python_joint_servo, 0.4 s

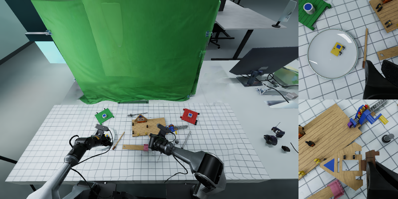R joints 54 96 -60 -40 55 104, 273 -110 112, 43 -24 -87, -51 -86 -2, 4. L joints -6 63 -38 -8 40 17, 257 242 140, 46 -16 -87, -32 -95 1, 23. Camera -58 -43 899, 65 2 -76, 2 -100 -1
right.servo_j([0.951, 1.675, -1.055, -0.707, 0.953, 1.819])
right.gripper.move(0.004)
left.servo_j([-0.102, 1.108, -0.659, -0.142, 0.690, 0.298])
left.gripper.move(0.023)

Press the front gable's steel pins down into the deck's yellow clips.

right.servo_j([0.983, 1.736, -0.958, -0.766, 0.866, 1.959])
right.gripper.move(0.000)
